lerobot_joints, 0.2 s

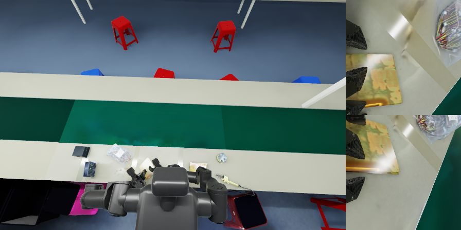R joints -25 -8 91 -76 -64 13 -34, 231 180 17, 35 50 -79, 61 -76 -21, 34. L joints 3 59 -81 -109 96 -43 43, 168 267 17, 42 8 -90, 60 -77 21, 34. Camera 70 -18 1469, 43 2 -90, 4 -100 0
{"right_j1.pos": -25.3, "right_j2.pos": -8.4, "right_j3.pos": 91.1, "right_j4.pos": -75.6, "right_j5.pos": -64.0, "right_j6.pos": 13.3, "right_j7.pos": -34.2, "right_grip.pos": 35, "left_j1.pos": 2.5, "left_j2.pos": 58.5, "left_j3.pos": -80.9, "left_j4.pos": -109.3, "left_j5.pos": 95.9, "left_j6.pos": -42.9, "left_j7.pos": 43.4, "left_grip.pos": 36}

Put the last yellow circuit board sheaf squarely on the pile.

{"right_j1.pos": -25.0, "right_j2.pos": -8.2, "right_j3.pos": 91.2, "right_j4.pos": -75.6, "right_j5.pos": -64.1, "right_j6.pos": 13.5, "right_j7.pos": -34.7, "right_grip.pos": 35, "left_j1.pos": 2.2, "left_j2.pos": 58.0, "left_j3.pos": -81.0, "left_j4.pos": -109.0, "left_j5.pos": 95.9, "left_j6.pos": -42.5, "left_j7.pos": 43.7, "left_grip.pos": 35}
